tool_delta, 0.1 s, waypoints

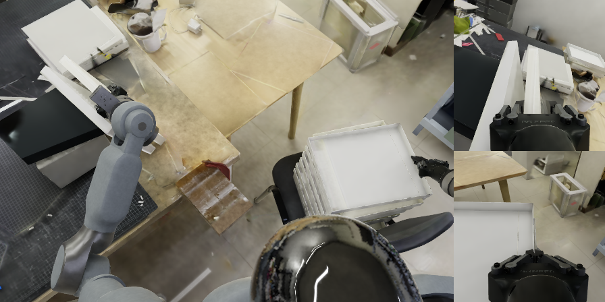R 609 1085 573, -14 64 75, 98 0 18, 2. L -356 868 666, -49 53 69, 64 -32 70, 39. Camera 1115, 0 88 48, 100 0 0

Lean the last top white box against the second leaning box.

R512500490499500500498 L514499483501500500502
